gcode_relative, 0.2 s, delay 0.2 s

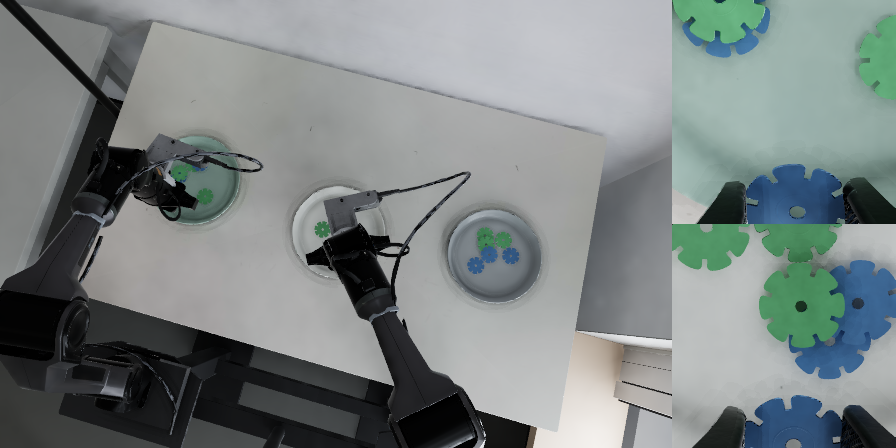R 319 -18 61, 4 5 -100, 50 -87 -2, 31. L 321 331 62, -1 2 -100, -8 -100 -2, 32. Camera 224 -37 986, 15 6 -99, 29 -96 -1

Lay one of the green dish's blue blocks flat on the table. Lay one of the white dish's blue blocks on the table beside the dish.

T1 G91 G1 X-27.9 Y-7.6 Z-0.6 A-0.7 B0.6 C7.1 S25.4
T2 G91 G1 X-31.3 Y-2.6 Z-0.6 A-0.2 B0.1 C13.8 S25.0
